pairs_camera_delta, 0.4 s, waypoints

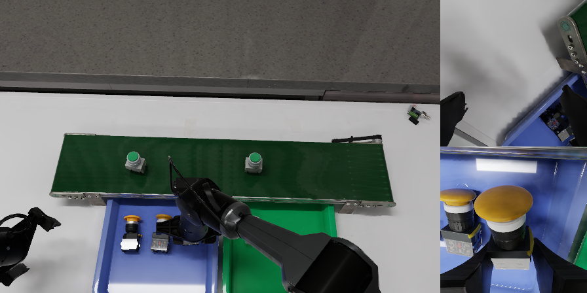R -63 195 840, -14 50 86, 99 1 15, 37. L -356 193 773, 17 18 97, 57 -82 5, 99. Camera 871, 2 -48 -88

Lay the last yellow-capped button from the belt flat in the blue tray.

R: position x=+14 y=+19 z=+13 rotation rx=-10.4 ry=+8.2 rz=-0.6 grip=-37 | L: position x=+0 y=+1 z=+0 rotation rx=-0.4 ry=+0.6 rz=+0.2 grip=+1
